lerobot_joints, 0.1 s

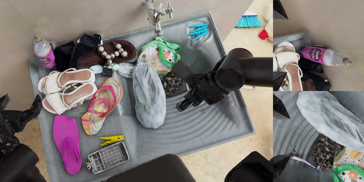R joints 53 -118 -32 -126 -120 42 -28, 318 -255 53, 11 8 -99, 52 -85 -1, 77. L joints -2 10 16 -136 -29 73 -61, 481 322 149, 78 -24 -58, -29 -96 1, 103. Camera 152 -2 1010, 26 -7 -96, -28 -96 0
{"right_j1.pos": 52.9, "right_j2.pos": -117.5, "right_j3.pos": -31.5, "right_j4.pos": -125.8, "right_j5.pos": -119.7, "right_j6.pos": 41.8, "right_j7.pos": -28.3, "right_grip.pos": 75, "left_j1.pos": -2.3, "left_j2.pos": 10.4, "left_j3.pos": 16.3, "left_j4.pos": -136.2, "left_j5.pos": -28.7, "left_j6.pos": 72.6, "left_j7.pos": -60.9, "left_grip.pos": 100}

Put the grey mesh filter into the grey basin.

{"right_j1.pos": 53.1, "right_j2.pos": -117.5, "right_j3.pos": -32.6, "right_j4.pos": -130.0, "right_j5.pos": -116.6, "right_j6.pos": 41.2, "right_j7.pos": -27.2, "right_grip.pos": 91, "left_j1.pos": -2.3, "left_j2.pos": 10.4, "left_j3.pos": 16.3, "left_j4.pos": -136.2, "left_j5.pos": -28.7, "left_j6.pos": 72.6, "left_j7.pos": -60.9, "left_grip.pos": 100}
